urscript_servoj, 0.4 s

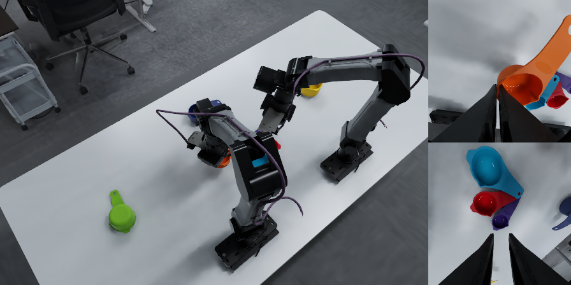R joints 35 84 61 -58 0 -83, 228 -70 119, 12 9 -99, 88 46 15, 23. L joints -16 86 56 -59 1 -34, 236 163 85, 0 -1 -100, 32 -95 1, 3. Camera -193 520 1059, 42 -35 -84, -62 -78 1
servoj([0.6083, 1.4653, 1.0654, -1.0138, -0.0057, -1.4438]) # right
rq_move(189) # right
servoj([-0.2729, 1.5068, 0.9735, -1.0344, 0.0106, -0.5915]) # left
rq_move(247) # left

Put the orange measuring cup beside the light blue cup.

servoj([0.6084, 1.4644, 1.0602, -1.0056, -0.0024, -1.4430]) # right
rq_move(188) # right
servoj([-0.3689, 1.5456, 0.9548, -0.9871, 0.0321, -0.2916]) # left
rq_move(255) # left
